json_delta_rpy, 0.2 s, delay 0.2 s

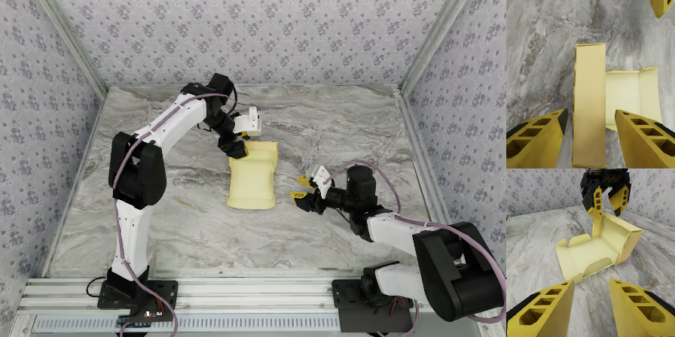R 265 -122 99, 46 82 -35, 87 -49 0, 40. L 404 24 111, -4 -55 -83, -100 3 2, 57. Camera -112 -3 855, 50 1 -86, 0 -100 -1

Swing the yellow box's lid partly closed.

{"right": {"grip": 0.45}, "left": {"position": {"x": 0.1, "y": -0.3, "z": -3.8}, "grip": 0.60}}
